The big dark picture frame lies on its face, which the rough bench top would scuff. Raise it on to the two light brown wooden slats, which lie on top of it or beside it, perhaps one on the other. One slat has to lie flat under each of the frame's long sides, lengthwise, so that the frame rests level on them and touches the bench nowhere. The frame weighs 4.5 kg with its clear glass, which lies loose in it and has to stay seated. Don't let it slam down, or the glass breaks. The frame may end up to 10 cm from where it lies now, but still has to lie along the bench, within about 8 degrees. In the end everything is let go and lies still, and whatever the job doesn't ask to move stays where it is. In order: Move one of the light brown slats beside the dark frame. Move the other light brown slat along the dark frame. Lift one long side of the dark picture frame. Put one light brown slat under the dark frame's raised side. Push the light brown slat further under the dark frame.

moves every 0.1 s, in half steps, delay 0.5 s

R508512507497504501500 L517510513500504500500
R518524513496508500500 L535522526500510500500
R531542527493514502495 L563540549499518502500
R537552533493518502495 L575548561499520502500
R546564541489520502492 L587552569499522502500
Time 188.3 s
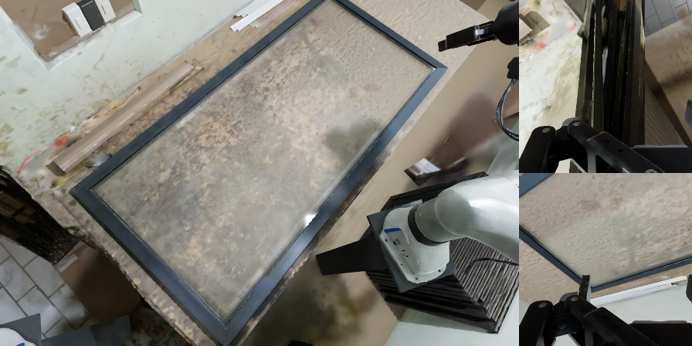C568 R624616381486587547405501470087e654576234 L326619291485589544404498471087e381575152

R550568544489524502495 L589554570500524500500
R553570548489524502491 L591556571500524500500
R551570545489524502495 L591556571501526503500
R552570543489524502492 L588556574501524503500
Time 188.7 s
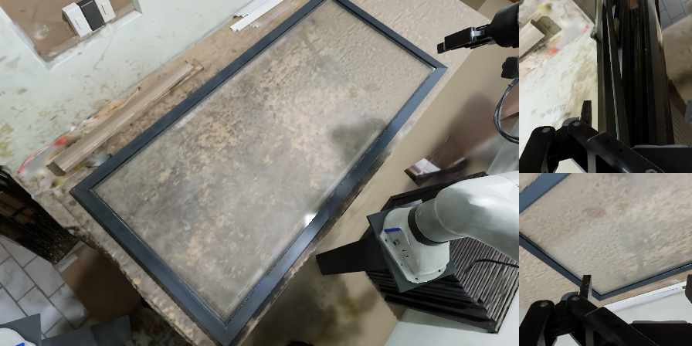C568 R630624385489589544402498479082e651571238 L337626299489589545402497483087e377571155

R553568548489524502500 L586556573500524500500
R551570547489524502491 L582558578499526502500
R551570545487524501495 L582558578499526502500
R551568545487524501491 L579560579499522502500
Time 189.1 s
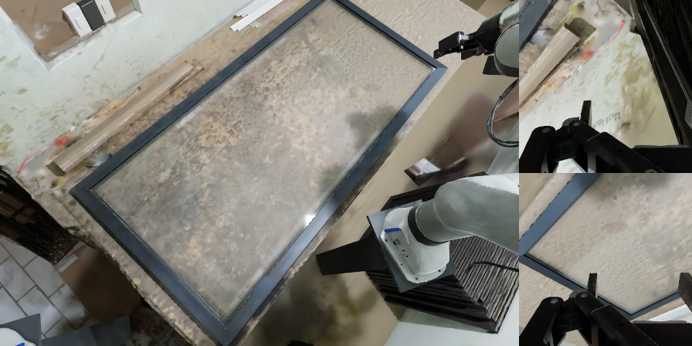C568 R641639394494593537400495497072e646560252 L357638313497589546400495502087e368561168

R551568547488524504495 L577560580500522500500
R551570547488524504492 L573562583500522500493
R551570547488524504495 L571564584500520500493
R549568546489524502500 L567564587499520502490
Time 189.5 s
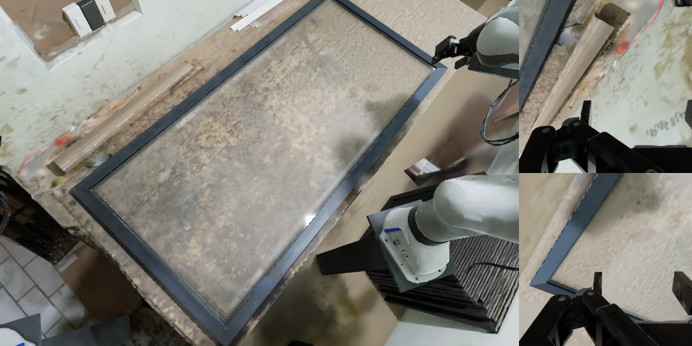C568 R652654402499596529401494516063e643551273 L375651328504589545402494521087e365551191

R551570547489522502500 L567566589499520502500
R551572545488524504500 L564566591500520500493
R551570547488524504500 L562568590500520500500
R551568547488522504500 L563568588500520500500
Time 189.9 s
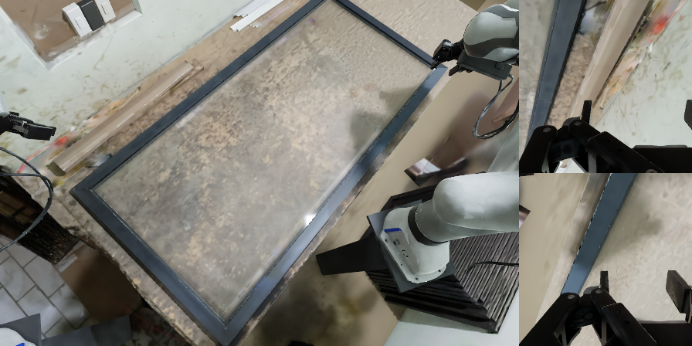C568 R662669411501598519406494534053e643549297 L391664344510590543407493536080e368550219

R547566546486524503500 L562566590499520502500
R541558539489520502500 L558562584499518502500
R534550534490516503500 L552558577499516502500
R522532521495512502500 L536540556500512500500
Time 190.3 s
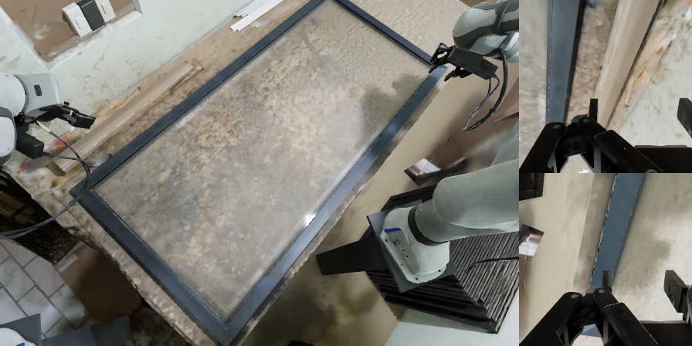C568 R673684420501599510414496551053e644554319 L404679362515590541414492550073e374557245

R517522517495508502500 L526528540498508499500
R507510509 L511508517
R500504504 L502500505
hold
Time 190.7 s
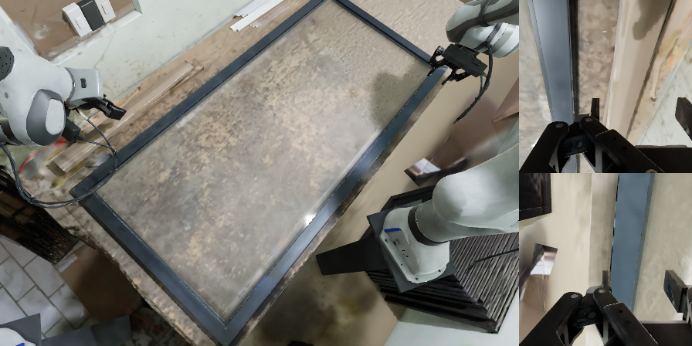C568 R682697427501600502423499563053e645562336 L417692378520590538422491561073e378569262

hold
hold
hold
hold
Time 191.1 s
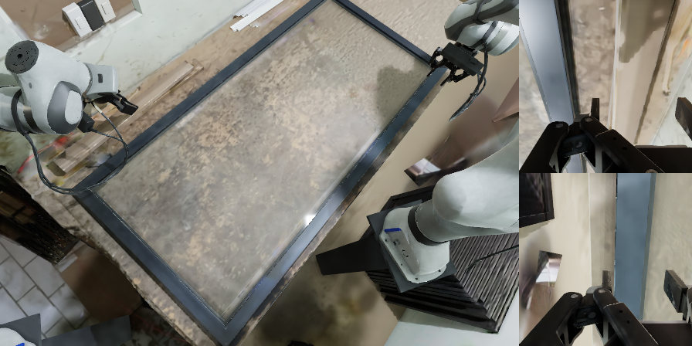C568 R684700429500600499425500566053e646565342 L420696384521590537424492564073e379575269

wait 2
L494520504
L488542508
L490556509
L496552509
L502540505
L500538504
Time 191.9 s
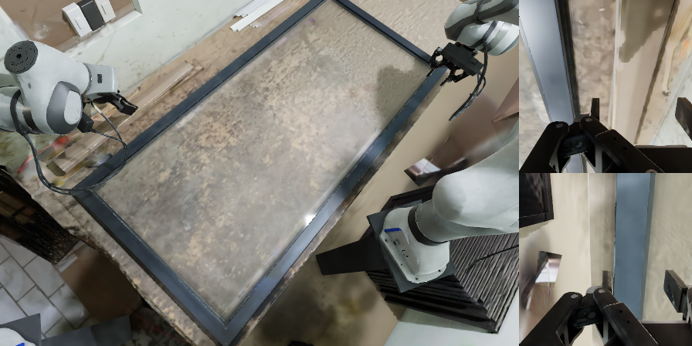C568 R684700429500600499425500566053e646565342 L420696383521591537424492564073e379576270

L500522504502500501460
L503506503502500501460
L501496503500500500460
L500500500498500499460
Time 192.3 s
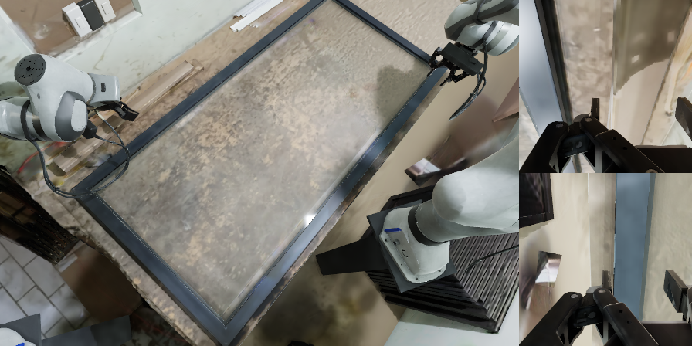C568 R684700429500600499425500566053e646565342 L418707384521591537424492564073e378581274

L497502501500500500460
L500502500500500500460
L500502500500500500460
L500502500500500500460
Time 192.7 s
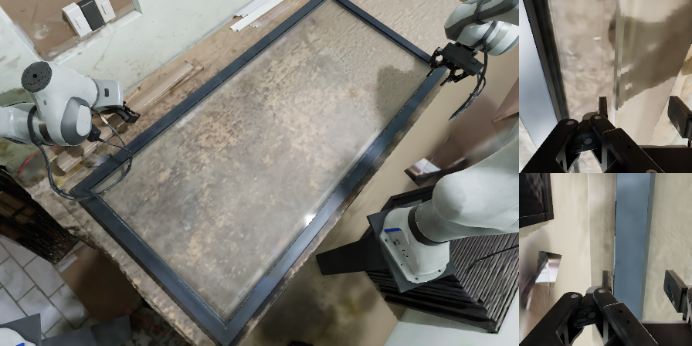C568 R684700429500600500425500566053e646565342 L418710384521590538424491564051e379583275

hold
hold
hold
hold
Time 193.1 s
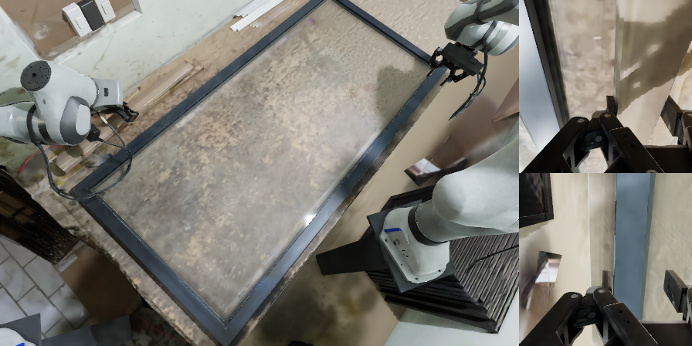C568 R684700429500600500425500566053e646565342 L418710384521590537424491564047e379582275

L505478498
L510454495
L551442485
L586450475
L619480472498500499490
L622494476
L618496482498500499490
L620492481
L623492480499500497490
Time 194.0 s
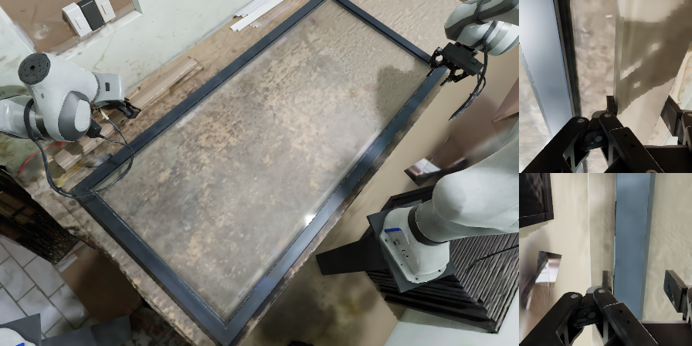C568 R684700429500600500425500566053e646565342 L428701382522590537424492564047e383580271

L620494481
L620496481
L622494482500500500490
L618492482
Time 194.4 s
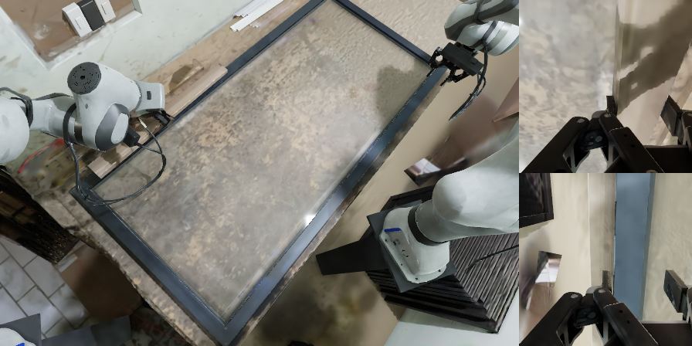C568 R684700429500600500425500566053e646565342 L455701376523591536424494565047e396582268

L606494486498500499490
L569512494
L543528499
L511538506
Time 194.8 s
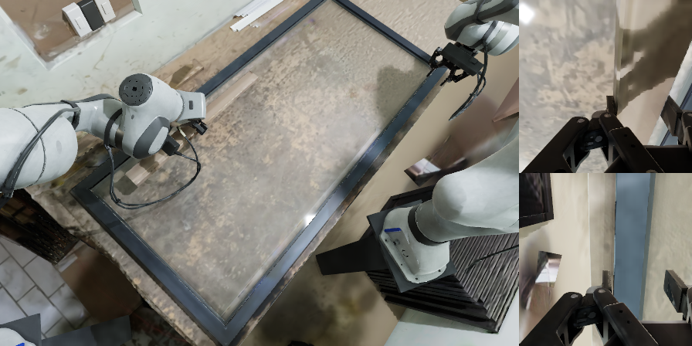C568 R684700429500600500425500566053e646565342 L481701370524590535425495566047e408588265

L504534506
L500520504
L500510504
L500504504
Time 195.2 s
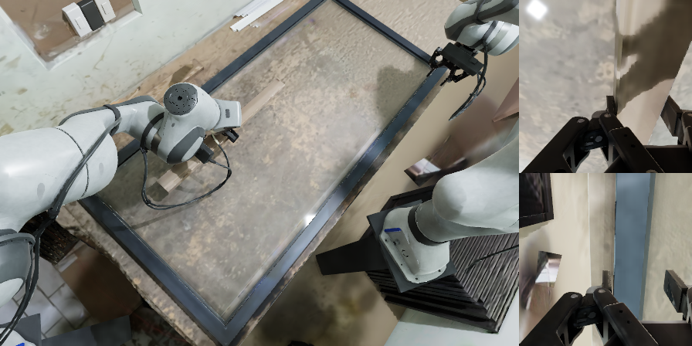C568 R684700429500600500425500566053e646565342 L498705367525591534425496566047e416596264

L499506502
L499506502
L499506502
L499506502
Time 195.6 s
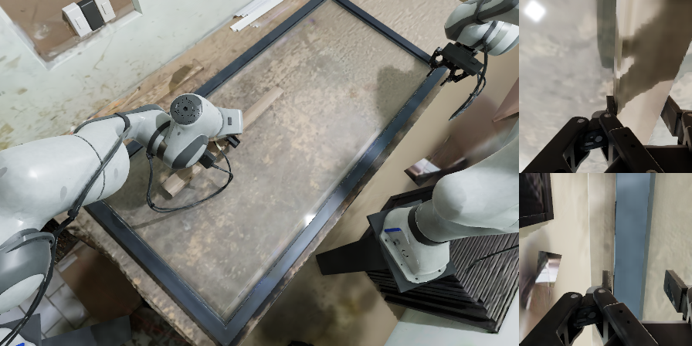C568 R684700429500600500425500566053e646565342 L498711368525591534425495566047e418601265

L499506502
L499506502
L499506502
L499504502
L499504502
L497504501
L497504501
L497504501
L497504501
L497504501
L499502502498498499519
L499498502498498499519
L499500502500498500519
L501496503500500500513
L497470497
L492448493
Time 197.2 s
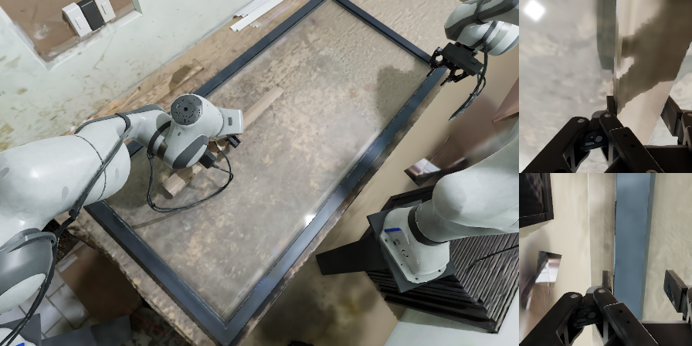C568 R684700429500600500425500566053e646565342 L498712368525591534425495566047e418601265

L461428496
L434428501
L396460521
L384488531500502500500
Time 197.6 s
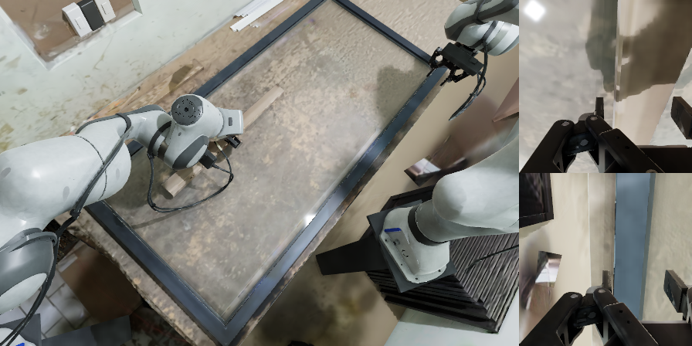C568 R684700429500600500425500566053e646565342 L499711368525591534425495566066e417599265

L378506540
L381500536
L385492533501502498506
L383494533503502499506
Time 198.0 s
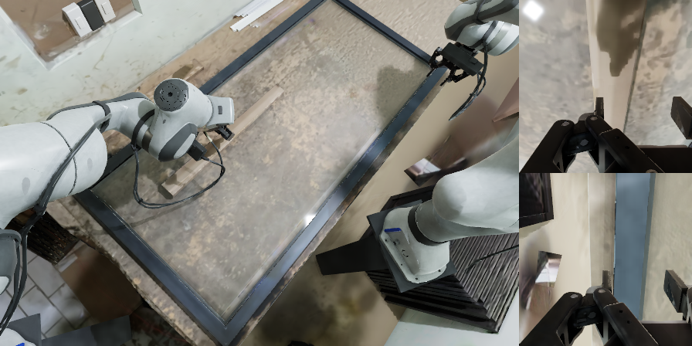C568 R684700429500600500425500566053e646565342 L486698369524591534425495566066e410590264

L382498535502502501505
L384496535
L396492533
L401494529
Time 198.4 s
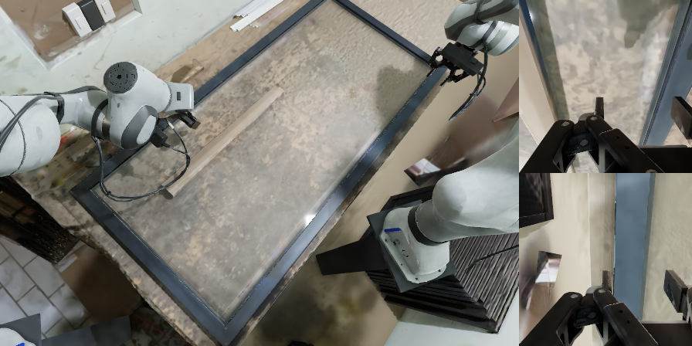C568 R684700429500600500425500566053e646565342 L460699378524591535426494567067e397584269

L431496519501502498500
L455496513
L486496503
L499494502
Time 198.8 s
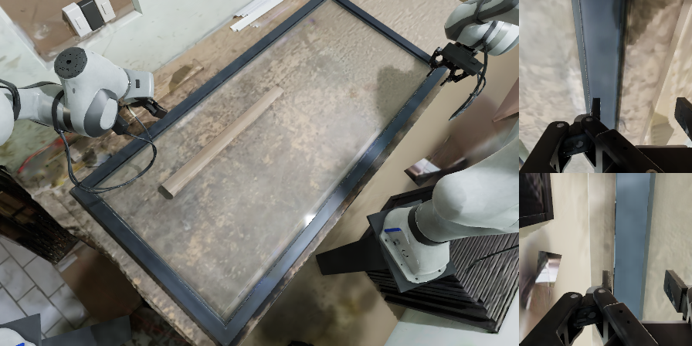C568 R684700429500600500425500566053e646565342 L435700386523591535426493567072e385582273

L504494500
L500494500
L500496500
L500496500
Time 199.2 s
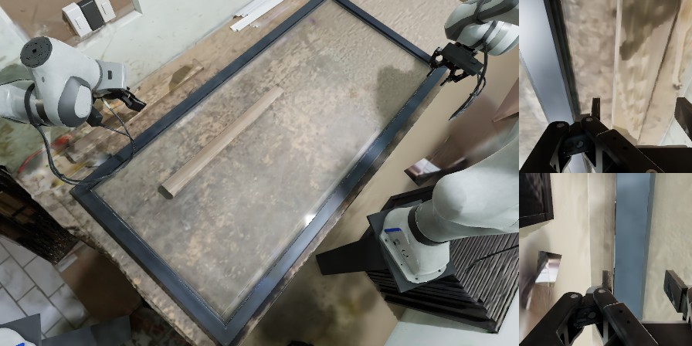C568 R684700429500600500425500566053e646565342 L424700390524590535427493568072e378582275

L500496500
hold
hold
hold
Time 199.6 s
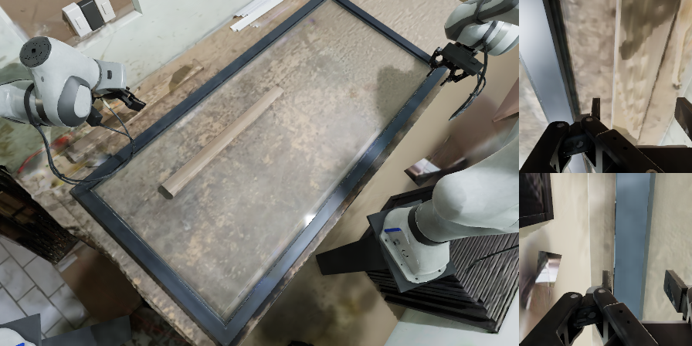C568 R684700429500600500425500566053e646565342 L424700390524590535427493568072e378582275

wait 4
L494516504
L488534508
L489548513
L493550512
L499540508
L500536506
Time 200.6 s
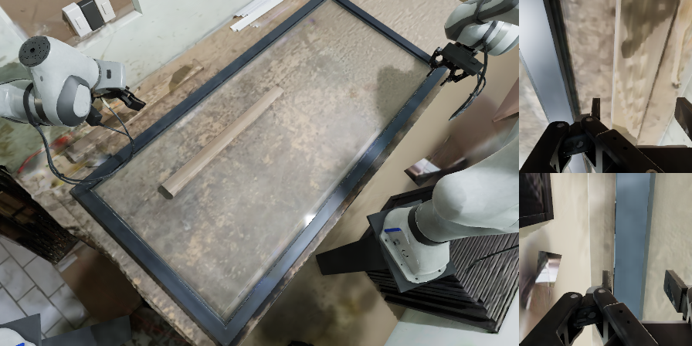C568 R684700429500600500425500566053e646565342 L424700389524590535427493567072e378583275

L502528505
L503522503
L501510503500500500460
L500502504500500500460
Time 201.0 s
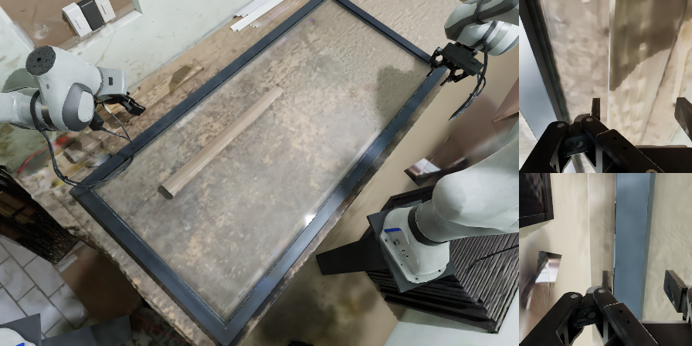C568 R684700429500600500425500566053e646565342 L422710391524590535426493567072e377588279

L500500504500500500460
L499500502500500500460
L499502502500500500460
L499502502500500500460
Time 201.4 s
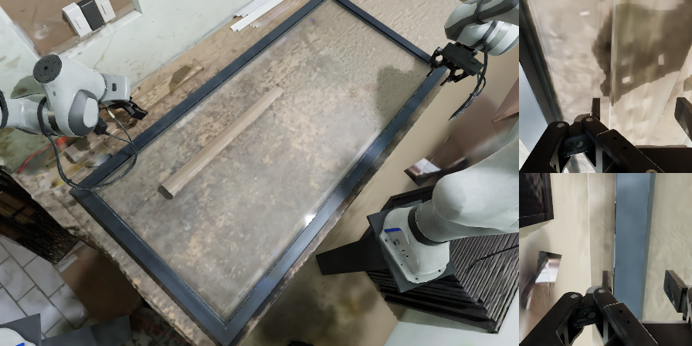C568 R684700429500600500425500566053e646565342 L422714391524590535426494567069e377591280

L499502502500500500460
hold
hold
hold
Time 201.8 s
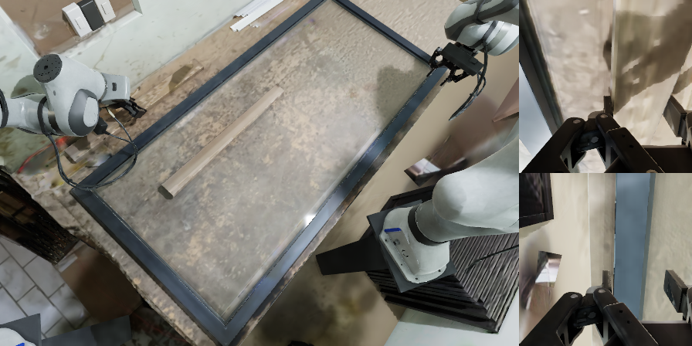C568 R684700429500600500425500566053e646565342 L422714391524590535426494567052e377591280

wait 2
L509480504
L517458506
L545458523
L564476539498498499490
L576500552
L573504555498498499490
L568494553
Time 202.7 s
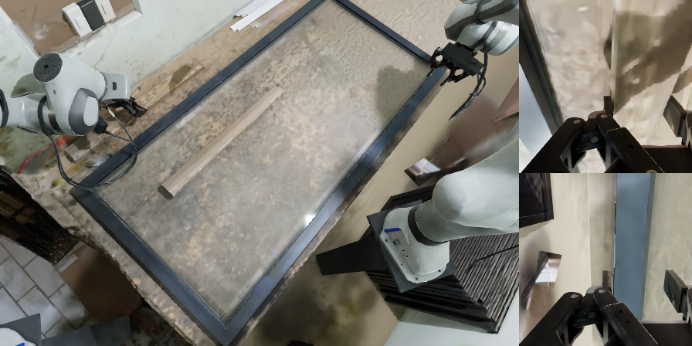C568 R684700429500600500425500566053e646565342 L424711392525590535427494568052e379592281

L569490554498498499490
L558500545
L544508536
L518514520
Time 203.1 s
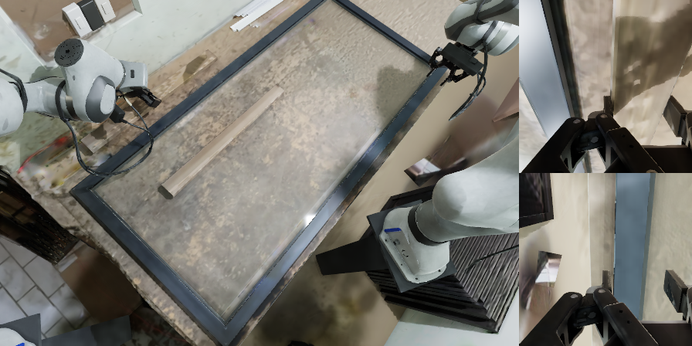C568 R684700429500600500425500566053e646565342 L438710401525590534426495567052e385599282

L507516509
L499512502
L501506503
hold
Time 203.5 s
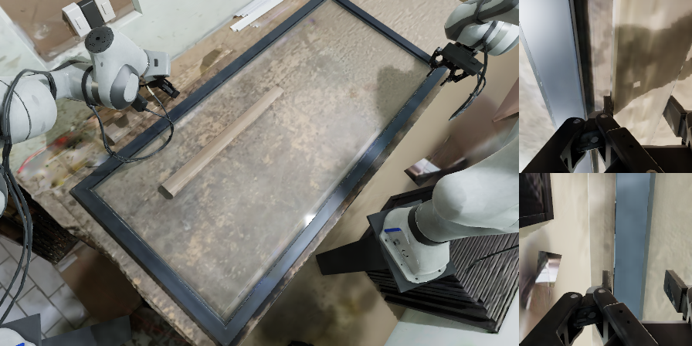C568 R684700429500600500425500566053e646565342 L450711409526591533425497566052e391611285

hold
hold
hold
L502500501500498500514
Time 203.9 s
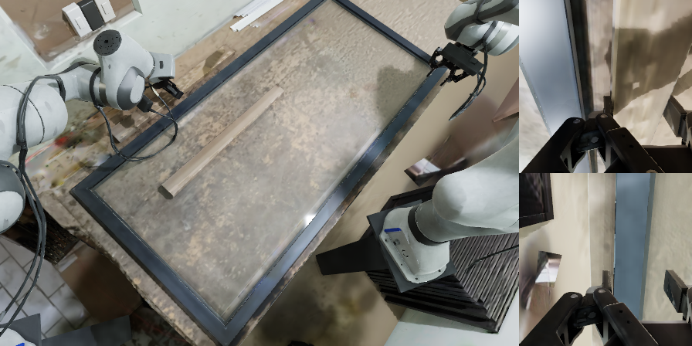C568 R684700429500600500425500566053e646565342 L450714410525591533425496566052e393617286

L502500501500498500513
L502500501500498500513
L500498500500500500508
L495472496
L491454490
L480432467497500501500
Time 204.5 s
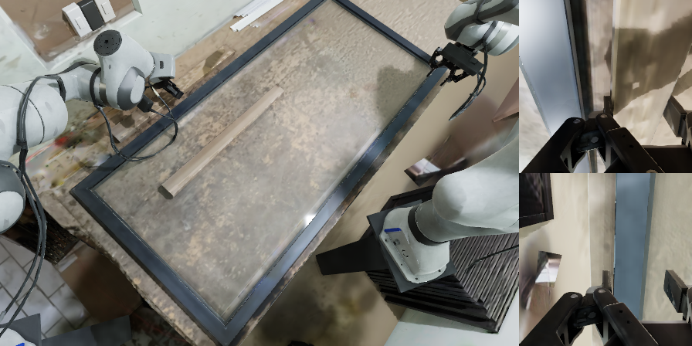C568 R684700429500600500425500566053e646565342 L450714410525591534425497566057e393617286

L471426446495500502500
L456454413488500508495
L447484390483500511495
L444504383482500513492
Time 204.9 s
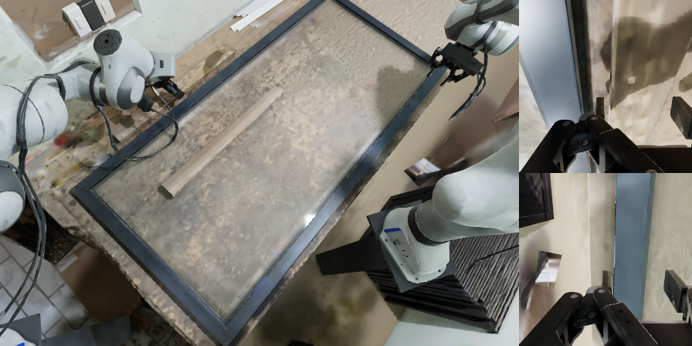C568 R684700429500600500425500566053e646565342 L450710410525591534425496566065e392611284

L446500388482500513500
L444494387482498513493
L444496387482498513500
L445498385484500513500
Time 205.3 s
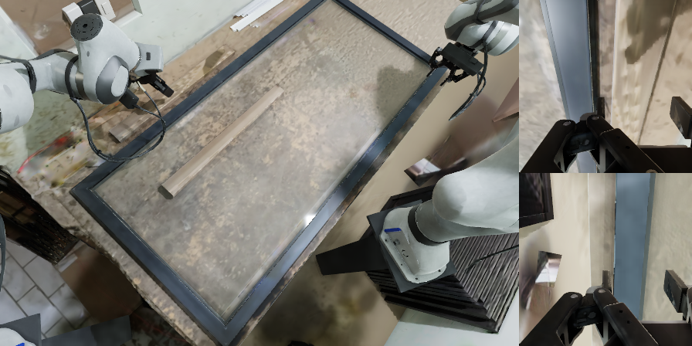C568 R684700429500600500425500566053e646565342 L442700395520594527425497566060e389592278

L446498388484500515500
L453496399484500513500
L456496408486500510500
L467498434491500507500
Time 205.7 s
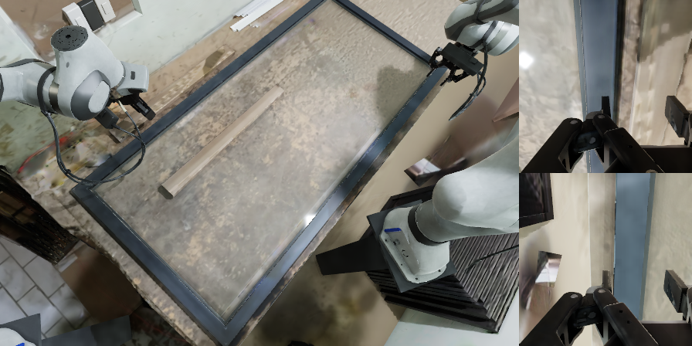C568 R684700429500600500425500566053e646565342 L430700372511598514425499566053e385577268

L475500452493500506500
L493498478
L498500493
L500498500
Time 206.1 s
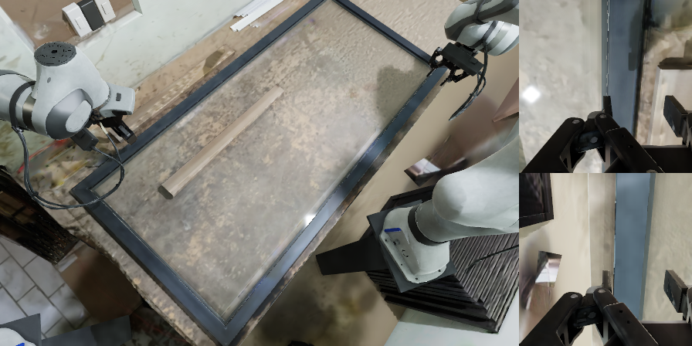C568 R684700429500600500425500566053e646565342 L420699351502600502425500566053e383568259

hold
hold
hold
R501522498 L498520499
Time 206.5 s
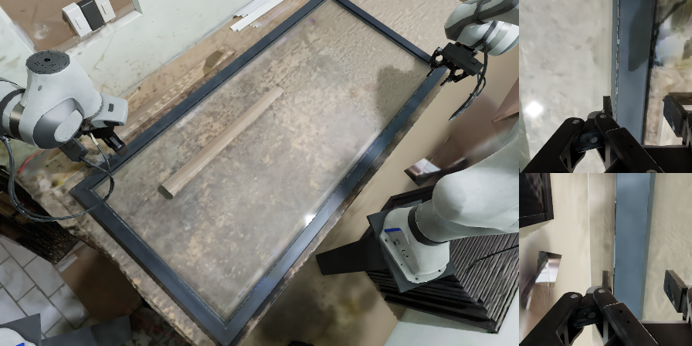C568 R684700429500600500425500566053e646566342 L417699345500600500425500566053e382565256

R503544499 L497540503
R502558501 L498554506
R500552504 L500552504
R499530504 L501534503
R500520504 L501522503
R501514503 L501514503
R500512504 L501514503
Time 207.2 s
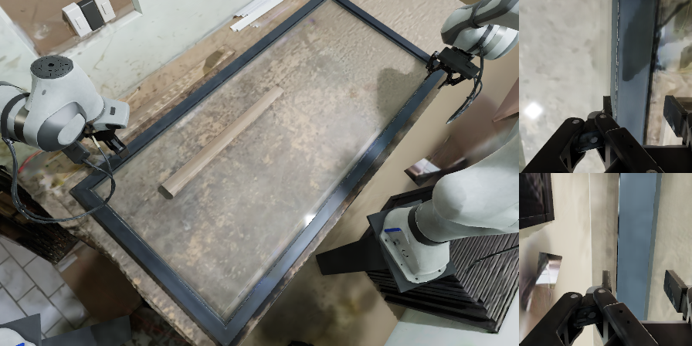C568 R685707428500600499425501566053e647568344 L417706345500600499425500566053e383567259

R499510502 L501512503
R499508502 L501508503
R499508502 L499504502
R501508503 L500506500
